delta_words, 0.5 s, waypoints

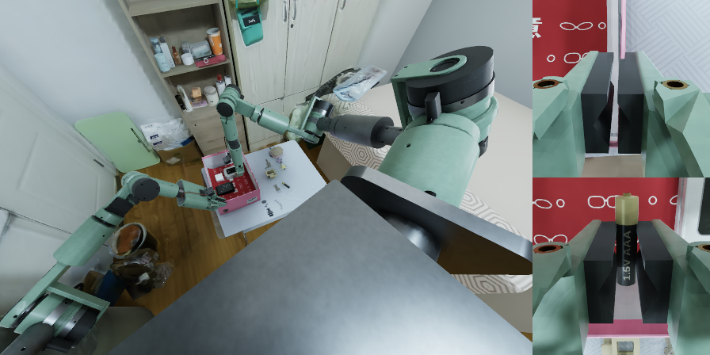R -127 672 496, 0 100 0, -38 0 92, 9. L -188 684 345, 53 82 22, 39 0 -92, 3. Base. Head -38 55. Camera 787, 0 82 57, 100 0 0

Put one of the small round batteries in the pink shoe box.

R right 1 down 32 near 1 tipaway 0 close 5 L right 0 close 3 B500500500 E501500
